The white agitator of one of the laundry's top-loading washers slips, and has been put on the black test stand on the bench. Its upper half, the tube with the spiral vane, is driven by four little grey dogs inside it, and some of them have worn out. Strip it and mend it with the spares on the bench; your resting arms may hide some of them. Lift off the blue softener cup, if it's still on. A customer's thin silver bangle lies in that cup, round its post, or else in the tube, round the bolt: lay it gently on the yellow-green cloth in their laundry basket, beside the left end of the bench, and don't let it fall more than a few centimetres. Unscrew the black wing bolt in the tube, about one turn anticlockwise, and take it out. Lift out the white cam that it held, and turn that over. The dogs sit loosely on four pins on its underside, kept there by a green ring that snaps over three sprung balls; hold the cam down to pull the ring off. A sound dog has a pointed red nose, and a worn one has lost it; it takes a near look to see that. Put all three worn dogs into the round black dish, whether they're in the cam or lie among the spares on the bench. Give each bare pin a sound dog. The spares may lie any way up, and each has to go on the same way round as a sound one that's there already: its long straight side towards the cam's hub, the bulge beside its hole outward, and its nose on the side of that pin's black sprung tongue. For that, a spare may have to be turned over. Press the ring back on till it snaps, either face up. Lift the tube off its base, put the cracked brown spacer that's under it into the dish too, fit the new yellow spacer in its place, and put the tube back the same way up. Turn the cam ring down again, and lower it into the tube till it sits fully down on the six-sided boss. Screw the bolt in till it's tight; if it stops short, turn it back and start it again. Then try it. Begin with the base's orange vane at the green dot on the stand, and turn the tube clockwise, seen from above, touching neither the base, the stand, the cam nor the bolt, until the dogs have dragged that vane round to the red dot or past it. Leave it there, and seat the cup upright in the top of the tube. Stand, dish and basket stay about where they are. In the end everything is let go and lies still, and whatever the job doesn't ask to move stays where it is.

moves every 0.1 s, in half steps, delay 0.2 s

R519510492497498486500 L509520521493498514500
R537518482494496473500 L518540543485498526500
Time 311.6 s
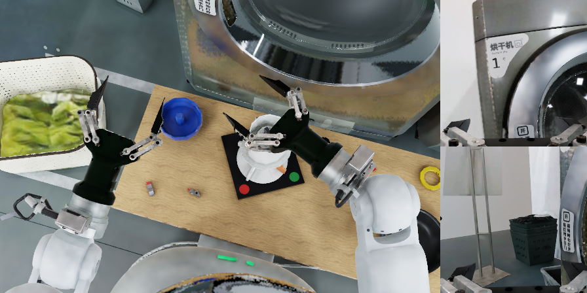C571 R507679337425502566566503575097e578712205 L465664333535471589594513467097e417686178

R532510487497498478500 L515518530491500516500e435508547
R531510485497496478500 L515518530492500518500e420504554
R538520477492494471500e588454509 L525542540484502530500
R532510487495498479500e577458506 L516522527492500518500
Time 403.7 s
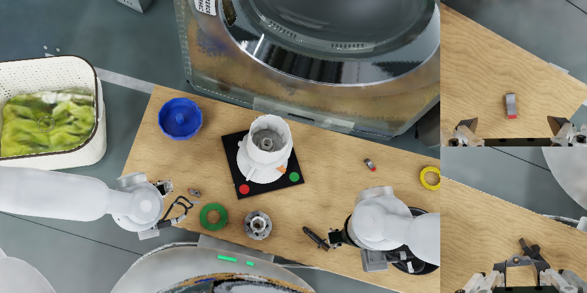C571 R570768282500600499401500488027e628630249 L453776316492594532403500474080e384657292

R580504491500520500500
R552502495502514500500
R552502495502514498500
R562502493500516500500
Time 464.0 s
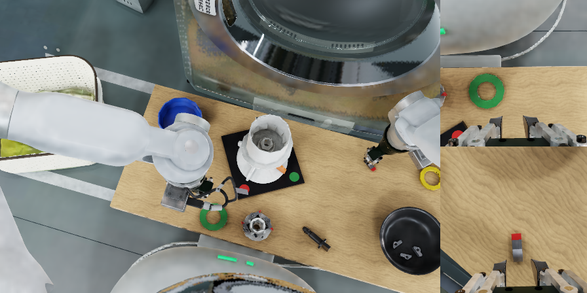C571 R597781338497600504414500450027e600631282 L483743305500600499404500527023e402631313

R500516500
R500516502
R500516502
R500512502
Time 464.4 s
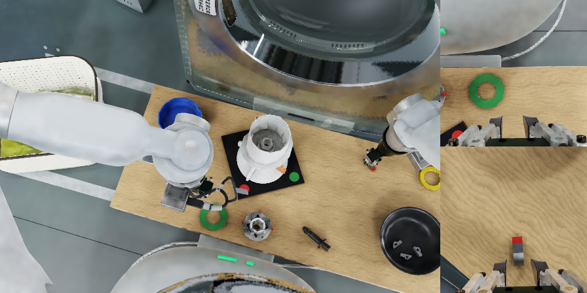C571 R598784338498600504413500450027e599633282 L483743305500600499404500527023e402631313

R498504502
hold
hold
hold
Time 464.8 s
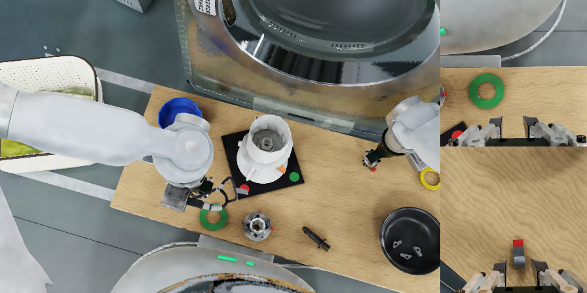C571 R598786338498600504414500450027e599635282 L483743305500600499404500527023e402631313

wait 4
R500500500500500500494
R500500500500500500494
R500500500500500500488
R500500500500500500488
R500500500500500500489
R500500500500500500492
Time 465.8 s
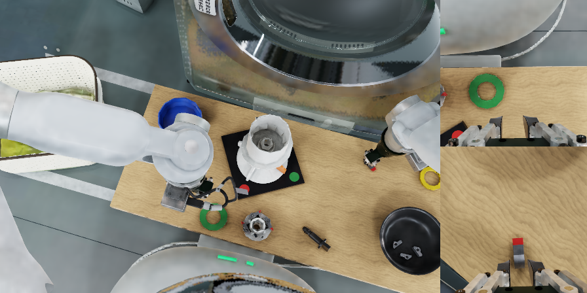C571 R598786338498600504414500450017e599635282 L483743305500600499404500527023e402631313

R500500500500500500493
R500500500500500500495
R500500500500500500495
R500500500500500500504
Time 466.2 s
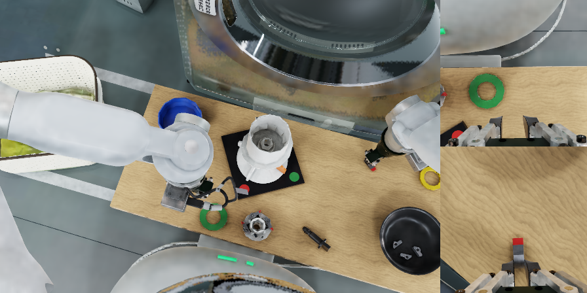C571 R598786338498600504414500450011e599635282 L483743305500600499404500527023e402631313

hold
hold
hold
R500486500 L528500490
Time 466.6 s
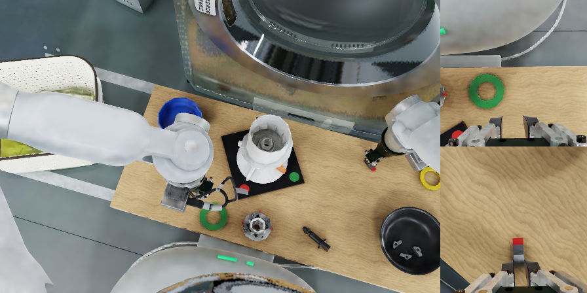C571 R598786338498600504414500450011e599635282 L483743305500600499404500527023e403632313

R500472500 L557500479
R504468499 L563500478500498500500
R500474492498502502500 L559500479
R495476487499504506500 L562500476
R493478485500504508500 L561500478500498500500
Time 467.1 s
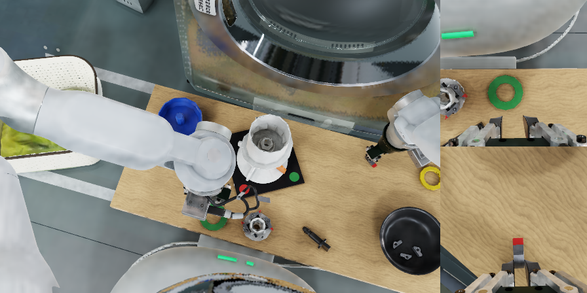C571 R597780339497600505414500449011e600631282 L494743301500600499403500526023e412634318

R480478482503506514500 L561502478
R467476479504510518500 L565502478500496500500e580498519
R470478474502510518500 L561500478e577490516
R468482474503510522500 L558500485
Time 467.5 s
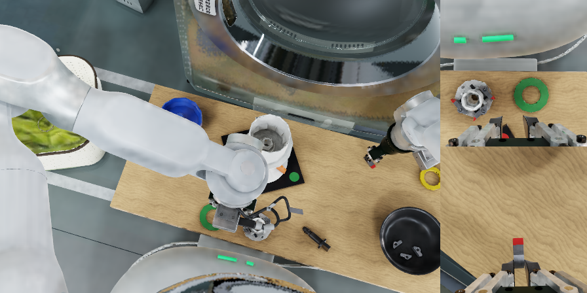C571 R594776336490599506412494452011e604627279 L507743295500600499403500524023e426636322

R459486472504514526500 L563502480500496500500
R463488471501514524500 L561500478
R454486467500514529500 L533500491e544492503
R445482465503516534500 L508500500e521482502
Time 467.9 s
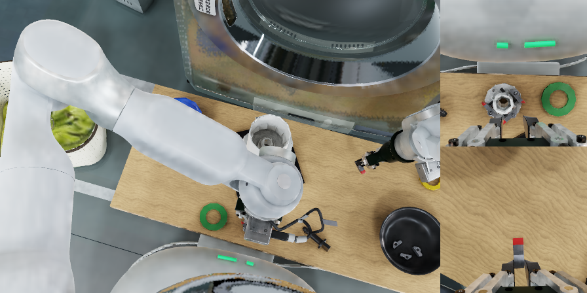C571 R586772332475596510411481459011e610624273 L519743291500600499403501523023e441636324

R442482460502518536500 L499500506
R441484456498516537500
R442482460498516537500
R442482461498516537500
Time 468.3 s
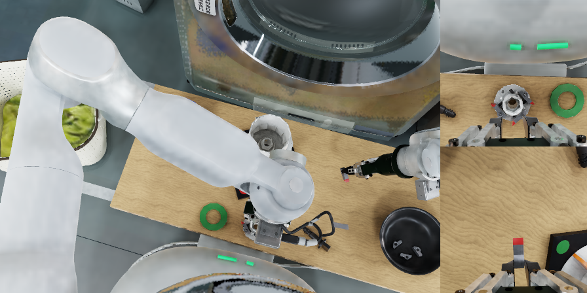C571 R575769326454588515414461468011e618626265 L522743290500600499402501522023e446635325

R442482460498516537500 Le508486500
R442482460496514538500 Le511484502
R442482460496512538500
R443482463496512538500
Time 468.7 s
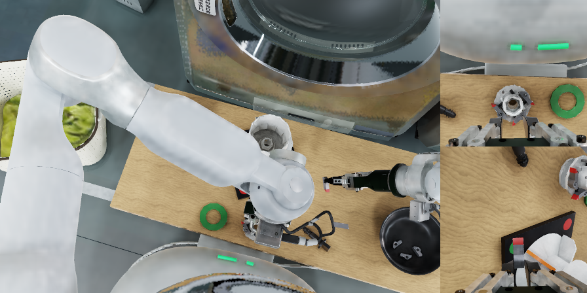C571 R562765318434573520425438477011e623632258 L522743290500600499402501522023e446634325

R443482463494512536500
R445482463494512536500
R443480463494510538500e505552476
R444482461492508539500
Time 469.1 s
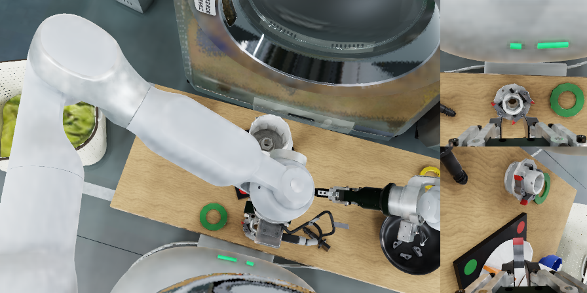C571 R549760311419553524443419485011e625640253 L522743290500600499402501522023e446633325

R446482467492508537500
R446482467492506537500
R446484469491504535500
R456488475494502528500
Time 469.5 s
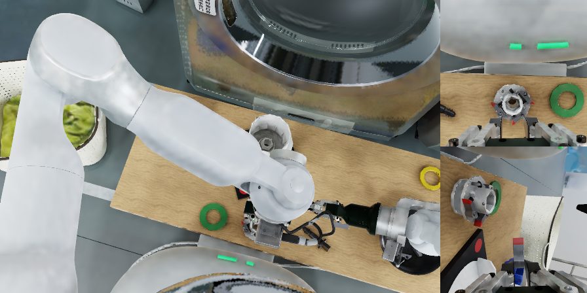C571 R537756303408530526467406492011e624650250 L522743290500600499402501522023e446633325

R463490480495502524500
R479496490497502513500 Le506490501
R483498489496500511500 Le506490501
R484492491497500513500
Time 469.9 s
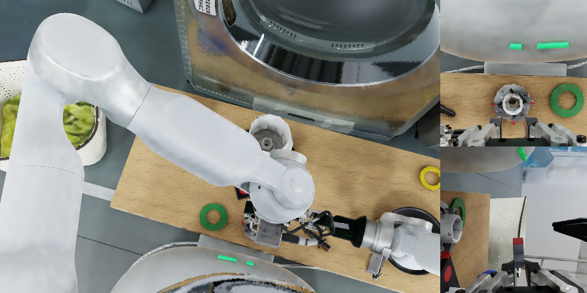C571 R529753298405513527485401496011e621659251 L522743290500600499402501522023e447633325

R481496488496500511500
R484496493498500509500
R486496493498500509500e497520488
R488498492498500509500e499520486
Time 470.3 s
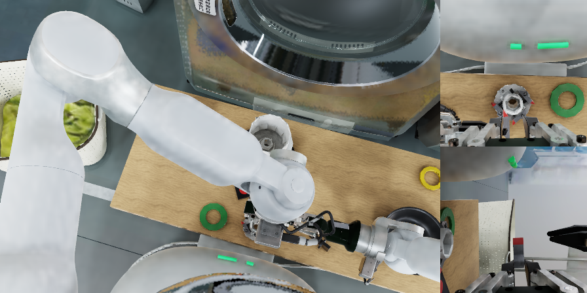C571 R526752296404506527493400498011e620663251 L522743290500600499402501522023e447632325

R490496494498502509500
R491496496497502507500
R493498495
hold
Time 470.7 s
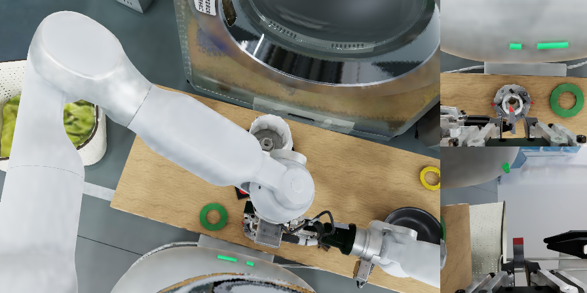C571 R523751295404501527499400499011e619666249 L522743290500600499402501522023e447631325

hold
hold
L497512503
L495524505
L495520503
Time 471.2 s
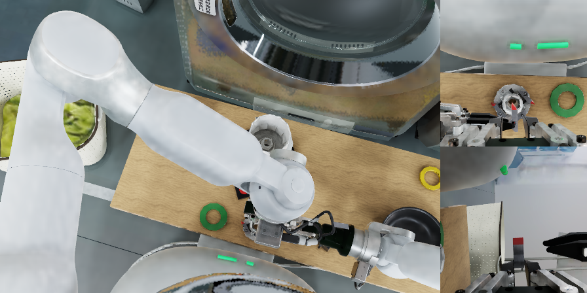C571 R523751294404500527500400500011e618667249 L522743290500600499402501522023e447632325

L496516501
L500518502
L498520500
L498512498
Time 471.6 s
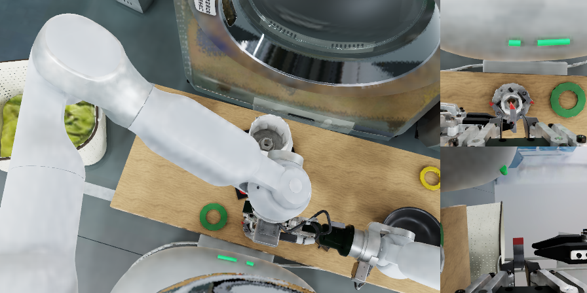C571 R523751294404500527500400500011e618667249 L521747291500600499402501522023e447633325

L498512498
L500514498e498524498
L500516498e498526498
L500514498
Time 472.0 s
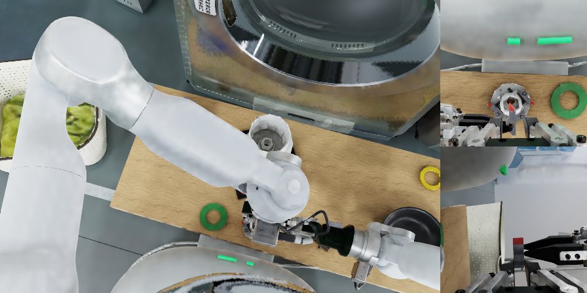C571 R523751294404500527500400500011e618667249 L521750291500600499402501522023e447635325

L500508500
L500504498
hold
hold
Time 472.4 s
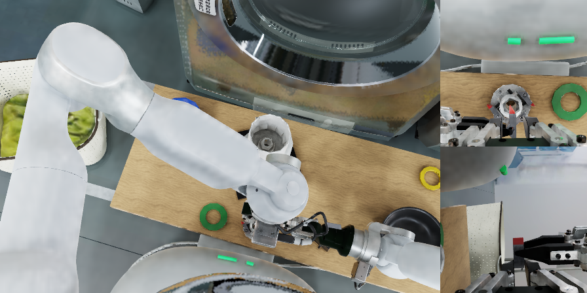C571 R523751294404500527500400500012e618667249 L521752291500600499402501522023e447638324

L500502500500500500494
L500502500500500500494
L500502500500500500488
L500500500500500500490
L500500500500500500491
L500500500500500500493
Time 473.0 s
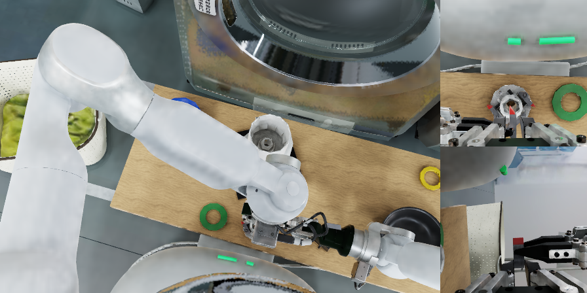C571 R523751294404500527500400500011e618667249 L521752291500600499402501522013e447638324

L500500500500500502495
L500500500500500500495
L500500500500500500495
L500500500500500500504
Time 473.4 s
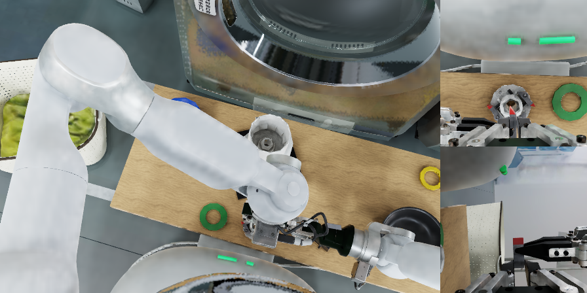C571 R523751294404500527500400500012e618667249 L521752291500600499402500522007e447638324

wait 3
R500500500500500500514 L500500500500500500490
R500500500500500500511
R500500500500500500508
hold
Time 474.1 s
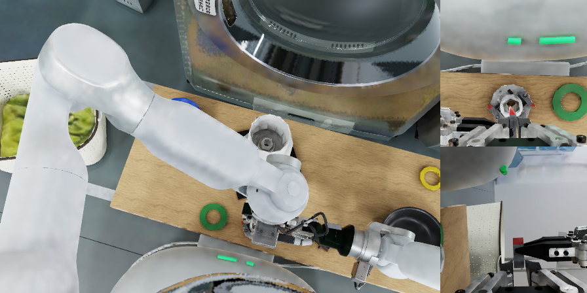C571 R523751294404500527500400500017e618667249 L521752291500600499402500522007e447638324

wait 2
R529500492 L500506498500510500493
R556500484 L499514496500520500493
R578506481 L501518494500522500493
R551504491 L498512498500512502493
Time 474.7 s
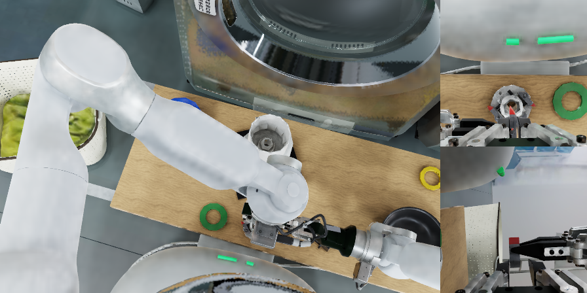C571 R525751293404499527501400500022e619666248 L522753290500600499404501527007e448638324

R550504495498502492500e523486466 L501512496500516500493e500520498
R562498493497500488500e532474458 L501520496500526500493e497526497
R557496500498502490500 L499516494500518500493
R541494511496502482500 L501516496500520500493
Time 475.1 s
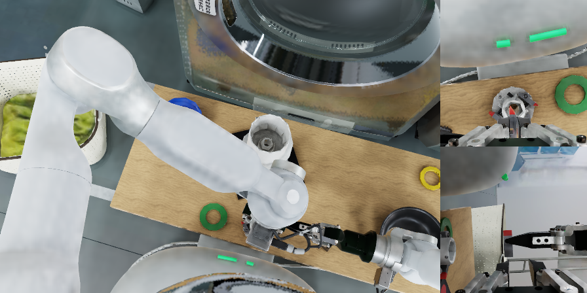C571 R536751290404503526498400501022e623664244 L521756290500600499409500540007e449639324

R534494517494500473500 L502522491500530500493
R538486524493502467500 L500526492500534500493e503524495
R533486521490502465500 L500528492500534500493e497532495
R529482522491500467500 L500526492498530500493
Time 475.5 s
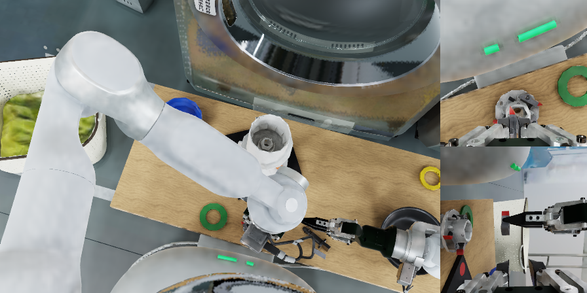C571 R545751293405519526481402505022e628654239 L522760288500600500418500557007e451642324

R527484523490500465500 L502526491498532500493
R528484525490500465500e518448459 L500526492500534500493
R526480525491500467500e513456464 L500528492500532500493e498532492
R527480531493502467500 L500526492500532500493e494536491
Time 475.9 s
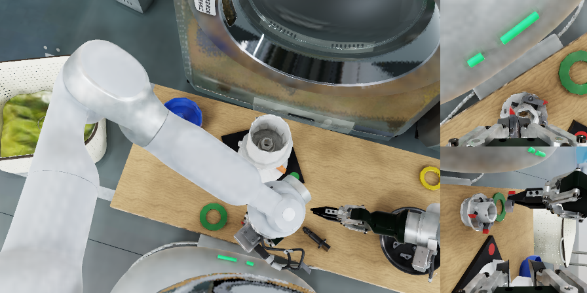C571 R552750298414546523456411512022e633640233 L522765287500600499434500576007e452646323

R525480529492500465500 L500526490498532500493
R524482525492500465500 L501514496500518500493
R522482528492498465500 L498506498
R522484526490498465500
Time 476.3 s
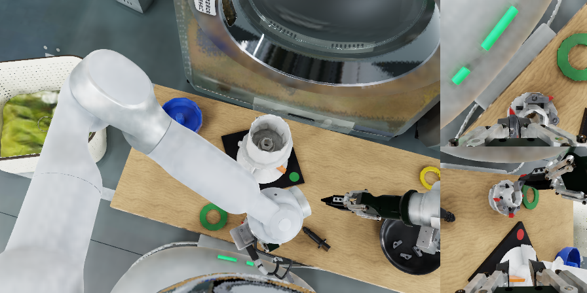C571 R559748303430568520434427519022e635631229 L522770285500600499453500588007e453650322

R520484526490498465500
R520484526492498465500e483450551
R522484526492496465500e476448560
R526490523490496463500 Le493510497
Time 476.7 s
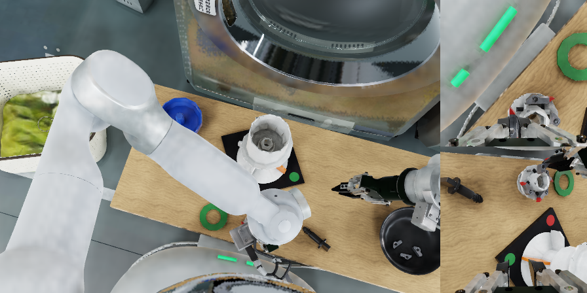C571 R565745309450585514418448524022e633624234 L522770285499600500454500589007e453650322

R524492525490498463500 Le491510498
R510492518495498479500
R512492516496498480500
R522494516493500477500
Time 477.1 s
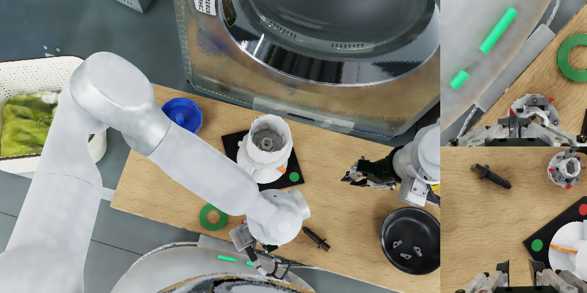C571 R570743313472596508408471526022e628615246 L522771285499600500454500589007e452651321

R517492523495498479500
R510496516499498486500
R509496512497500488500e477478527
R512496510497500486500e474476530
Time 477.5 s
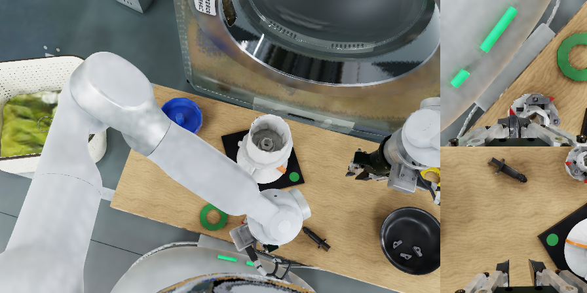C571 R573742316485599504405484526022e624612253 L522770285499600500454500589007e452651321

R516494515497500484500
R515496511497500484500
R516494515497500484500
R510496510498500490500
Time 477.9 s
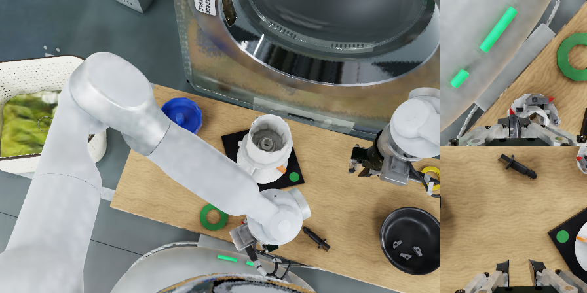C571 R575742317494600501404494527022e619608259 L522771285499600500454500589007e452652321

R506496509
R505498503
R505498503
R505498503
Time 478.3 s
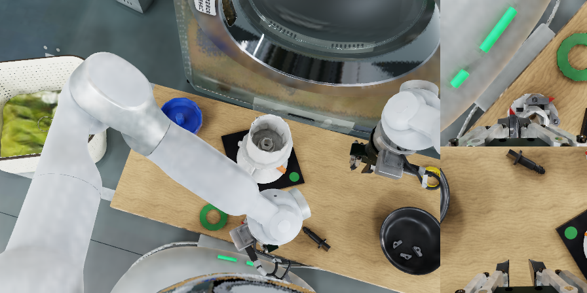C571 R576741319499600500404499527022e616607262 L522771285499600500454500589007e452652321

R505498503
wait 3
L500510500
L500520502500498500493
L498522502
L498520502
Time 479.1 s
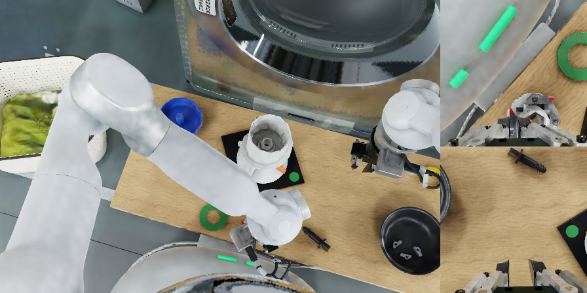C571 R576741319499600500404499527022e616607262 L522771285500600500454500589008e452652321

L500516500
L500516500
L500514500
L500514500
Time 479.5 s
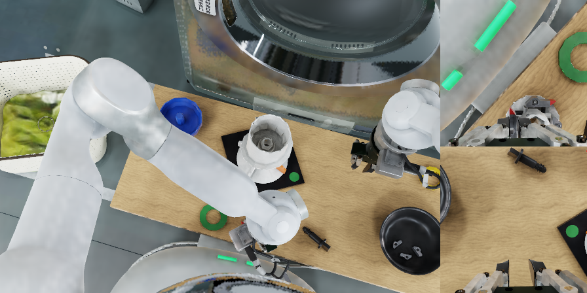C571 R576741319499600500404499527022e616607262 L522775286499600500453500588008e452654321

L502514498e497516495
L500514498e497518495
L500508500
L501504504
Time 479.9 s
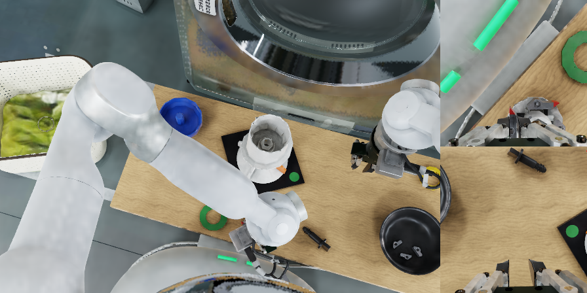C571 R576741319499600500404499527022e616607262 L522778285499600500453500588008e452656320

hold
hold
L502500500500498500514
L502500500500498500505
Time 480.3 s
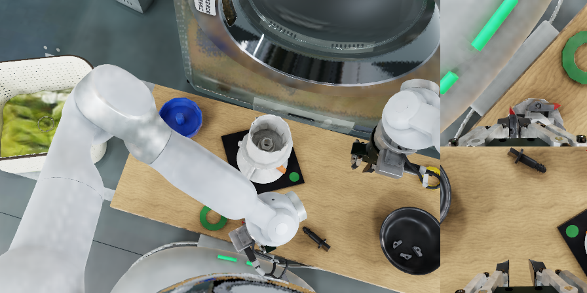C571 R576741319499600500404499527022e616607262 L522778286499600500453500588008e452657320

hold
hold
hold
hold
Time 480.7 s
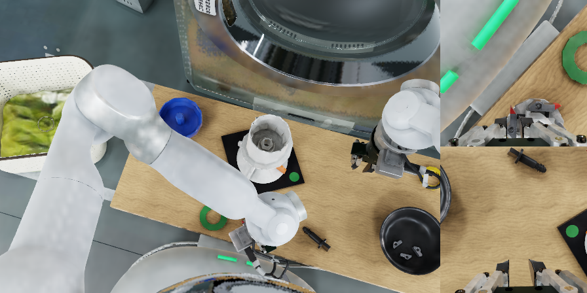C571 R576741319499600500404499527022e616607262 L522778286499600500453500588013e452657320

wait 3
L500480500
L500460498
L502450502
L502450500
L502468500
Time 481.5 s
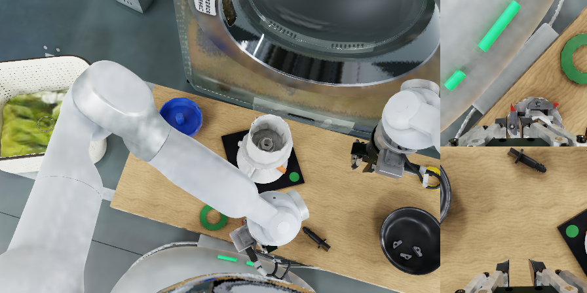C571 R576741319499600500404499527022e616607262 L522774285499600500452500588012e452655320

L502488502
hold
hold
hold
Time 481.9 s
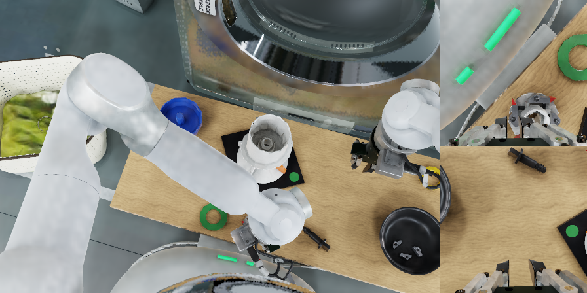C571 R576741319499600500404499527022e616607262 L523769285499600500452500588012e451652321

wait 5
L495464524500490500513
L494426546500482500513
L500406564502478498510
L500408557500478498500
L498410558502478498500
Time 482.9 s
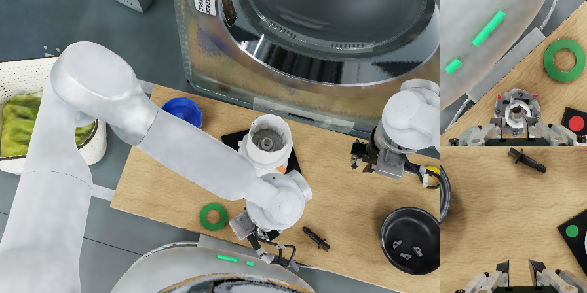C571 R576741319499600500404499527022e616607262 L521759291499600499445500583023e447646323

L499408560502478498500
L497416562502476500500
L499424568502476500500
L497444568502474500500
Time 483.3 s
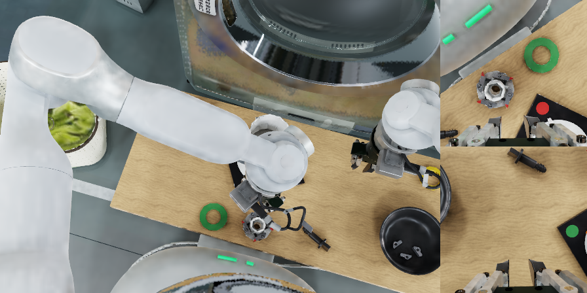C571 R576741319499600500404499527022e616607262 L520741303499600499432500573025e439633324

L495462573502472500500e483454498
L496478554500478500500e493460497
L495484561502478500500
L492488565500474500500
